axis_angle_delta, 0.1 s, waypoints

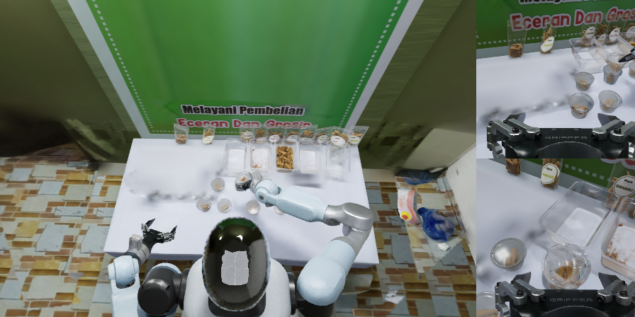R 564 -5 133, 55 32 -77, 51 -86 1, 97. L 297 328 245, 78 -23 -59, -27 -96 1, 104. Camera -86 -18 1441, 51 3 -86, 3 -100 -2

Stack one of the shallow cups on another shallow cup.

right position: -10.1 5.0 -1.1; rotation: 0.11 -0.02 0.99 5.0; gripper: 9.8
